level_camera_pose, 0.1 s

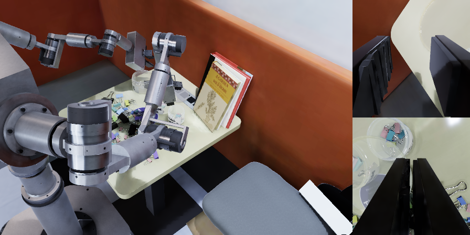R -28 784 913, 10 98 19, 15 17 -97, 3. L -125 826 1248, 42 75 51, -3 57 -82, 30. Camera 939, 0 69 72, 100 1 0
R493696478510598519515517403003 L469707562542575551497557418030

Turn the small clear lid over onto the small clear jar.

R493696478510598519515517403000 L474704556557560556489573433029
